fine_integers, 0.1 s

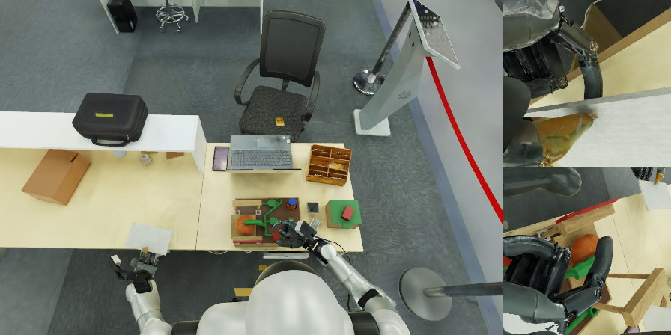R 320 -49 236, -22 98 0, 97 22 -2, 41, tips 26 105 128, 18 152 137, 2 107 74, -20 110 78, -39 109 74. L 326 533 71, 97 -23 4, -8 -15 98, 5, tips 56 -120 109, 54 -133 125, 28 -105 68, 7 -114 72, -12 -119 68. Camera 79 48 1291, 46 -1 -89, -4 -100 -1
32014,-4932,23575,-10546,-12887,-10254,4107,2560,10454,12823,1822,15152,13694,199,10698,7412,-1950,10992,7767,-3945,10854,7414,32578,53342,7132,13791,9166,11843,535,5600,-11974,10851,5411,-13276,12546,2841,-10512,6772,728,-11433,7188,-1248,-11948,6808

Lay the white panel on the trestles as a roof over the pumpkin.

32013,-4917,23565,-10569,-12887,-10257,4485,2568,10481,12810,1822,15147,13694,199,10701,7401,-1951,10993,7761,-3945,10854,7413,32813,51161,9743,13837,7350,11984,0,5598,-11973,10854,5403,-13247,12536,2841,-10513,6769,728,-11433,7187,-1248,-11948,6808
